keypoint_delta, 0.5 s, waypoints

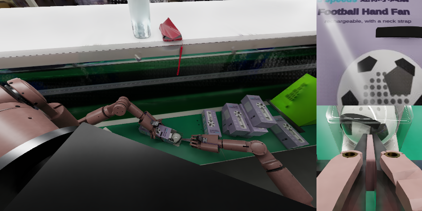R 157 636 216, -76 58 29, 36 0 93, 0. L 31 650 265, 66 71 -24, -35 0 -94, 78. Base. Head 20 53. Camera 681, 0 79 61, 100 1 0

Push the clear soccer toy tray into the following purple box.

R496500502 L501499499502500504498500495 B500500500 E500500
